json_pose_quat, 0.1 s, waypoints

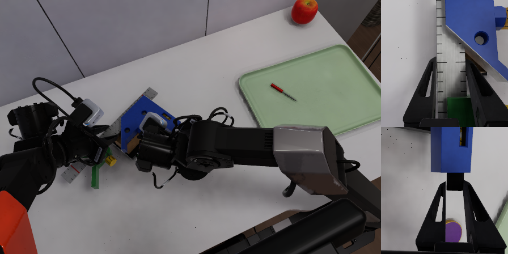R 339 0 85, 64 -15 -75, 41 -77 50, 17. L 408 162 81, 34 -64 -69, -88 -47 0, 30. Camera 91 90 687, 38 -17 -91, -40 -92 0
{"right": {"position": [0.339, 0.000, 0.085], "rotation": [0.181, 0.890, 0.289, 0.303], "gripper": 0.017}, "left": {"position": [0.408, 0.162, 0.081], "rotation": [0.201, 0.788, -0.475, 0.336], "gripper": 0.030}}

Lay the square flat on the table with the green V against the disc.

{"right": {"position": [0.341, -0.002, 0.086], "rotation": [0.118, 0.909, 0.275, 0.291], "gripper": 0.001}, "left": {"rotation": [0.195, 0.791, -0.474, 0.335], "gripper": 0.000}}
